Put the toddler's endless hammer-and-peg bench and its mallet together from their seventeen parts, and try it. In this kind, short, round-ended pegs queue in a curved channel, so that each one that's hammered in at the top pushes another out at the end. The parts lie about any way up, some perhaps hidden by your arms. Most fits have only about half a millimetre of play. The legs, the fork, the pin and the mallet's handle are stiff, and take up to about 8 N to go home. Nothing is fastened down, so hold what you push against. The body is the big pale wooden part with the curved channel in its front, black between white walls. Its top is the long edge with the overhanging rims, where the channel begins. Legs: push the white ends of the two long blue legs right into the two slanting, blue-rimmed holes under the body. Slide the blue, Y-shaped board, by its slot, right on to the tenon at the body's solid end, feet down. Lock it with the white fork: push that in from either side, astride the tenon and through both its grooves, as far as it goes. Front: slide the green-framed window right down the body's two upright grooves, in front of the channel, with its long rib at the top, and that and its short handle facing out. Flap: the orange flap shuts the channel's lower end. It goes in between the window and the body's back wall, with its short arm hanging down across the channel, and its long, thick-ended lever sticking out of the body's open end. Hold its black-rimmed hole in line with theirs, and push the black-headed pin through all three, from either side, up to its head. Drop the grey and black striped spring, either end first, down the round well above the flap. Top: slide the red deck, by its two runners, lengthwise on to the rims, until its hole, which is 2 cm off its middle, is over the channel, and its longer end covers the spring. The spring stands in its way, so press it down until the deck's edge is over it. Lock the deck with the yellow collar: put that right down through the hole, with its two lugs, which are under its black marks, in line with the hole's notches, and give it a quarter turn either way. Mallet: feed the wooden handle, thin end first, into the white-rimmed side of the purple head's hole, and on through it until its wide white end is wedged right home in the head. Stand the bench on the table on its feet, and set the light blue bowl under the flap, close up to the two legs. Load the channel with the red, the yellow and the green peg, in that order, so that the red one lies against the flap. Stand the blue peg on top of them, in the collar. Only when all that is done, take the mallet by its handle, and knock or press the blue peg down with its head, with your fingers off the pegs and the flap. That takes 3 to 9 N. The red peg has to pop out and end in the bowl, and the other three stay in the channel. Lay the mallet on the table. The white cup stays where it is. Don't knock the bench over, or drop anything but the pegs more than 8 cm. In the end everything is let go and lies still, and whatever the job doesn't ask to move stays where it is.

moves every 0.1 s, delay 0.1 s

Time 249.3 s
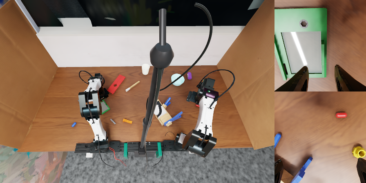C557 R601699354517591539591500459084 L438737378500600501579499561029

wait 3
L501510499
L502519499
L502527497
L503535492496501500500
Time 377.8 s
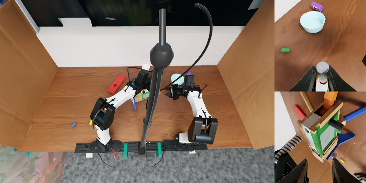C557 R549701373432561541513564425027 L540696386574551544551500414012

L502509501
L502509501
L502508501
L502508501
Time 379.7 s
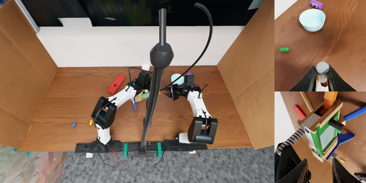C557 R549701373432561541513564425027 L541698387573552544551500414012

L497509495
L495509496
L493509497
L493509498
L493509499
L496509498
L498509498
L499509497
L499509497
L498509496
L497508495
L495509496
L493510498
L494512499
L494513498
L495513498
L495513498
L496511498
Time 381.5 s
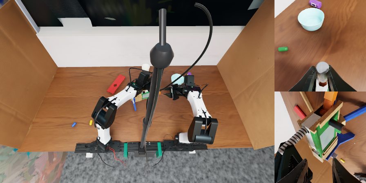C557 R549701373432561541513564425027 L542699387573553543550500414012

L496512498
L495511498
L496510498
L496508498
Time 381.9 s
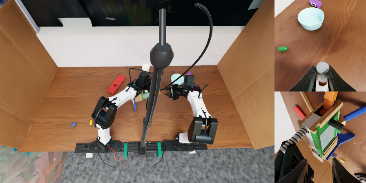C557 R549701373432561541513564425027 L541701386573553543550500414012

L497505499
L498503499
L498501500
hold
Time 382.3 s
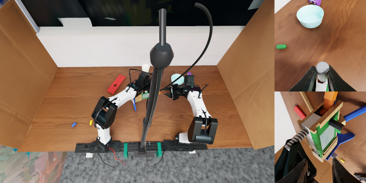C557 R549701373432561541513564425027 L541702386573553542550500414012

hold
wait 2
L499503500
L500504500
L500506500
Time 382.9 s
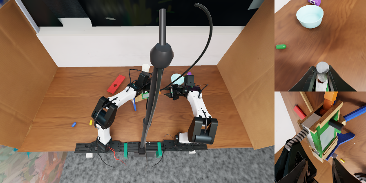C557 R549701373432561541513564425027 L541702386574553542550500413012

L500508500500500501490
L500509500
L500511500
L500511500
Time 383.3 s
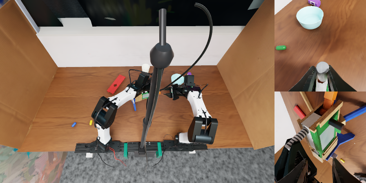C557 R549701373432561541513564425027 L541702386574552543550500413012

L499511500
L499511500
L499511500499499503490
L499511500499499503490
L499510500499499503490
L499510499
L500510499
L500510499
L499510500
L498509501
L498509501
L498508501
L499508501
L499508501
L499508501
L498508501
L498508501
L499508501
L499507501
L498507501
